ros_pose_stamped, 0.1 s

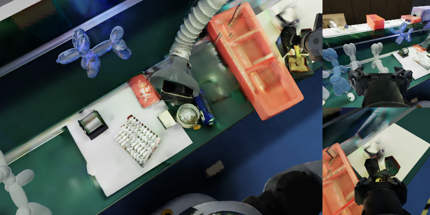R 376 -754 119, 37 -38 -85, -71 -71 1, 33. L 303 463 297, 75 -30 -59, -38 -93 0, 102. Camera 108 46 1233, 28 -18 -94, -55 -84 0
right_pose: {position: {x: 0.3755, y: -0.7535, z: 0.1186}, orientation: {x: 0.888, y: -0.368, z: 0.253, w: 0.109}}
right_gripper: {position: 0.0328}
left_pose: {position: {x: 0.3033, y: 0.4630, z: 0.2974}, orientation: {x: 0.874, y: -0.171, z: 0.446, w: 0.086}}
left_gripper: {position: 0.1018}

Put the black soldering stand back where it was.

right_pose: {position: {x: 0.3799, y: -0.7546, z: 0.1649}, orientation: {x: 0.885, y: -0.370, z: 0.262, w: 0.108}}
right_gripper: {position: 0.0000}
